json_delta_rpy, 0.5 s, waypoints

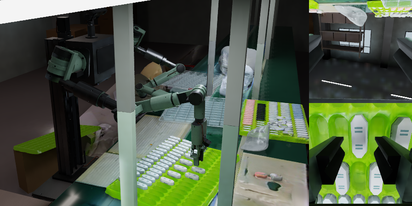R 660 -332 74, 2 3 -100, -18 -98 -4, 34. L 421 235 121, 96 -25 -14, 26 97 0, 74. Camera 938 -1677 846, -32 88 -34, 94 34 0

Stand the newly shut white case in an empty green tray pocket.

{"right": {"position": {"x": -1.0, "y": 0.5, "z": 11.7}, "rotation": {"roll": 0.1, "pitch": -0.2, "yaw": -0.1}, "grip": 0.99}, "left": {"position": {"x": -0.1, "y": 0.1, "z": -0.1}, "grip": 1.00}}
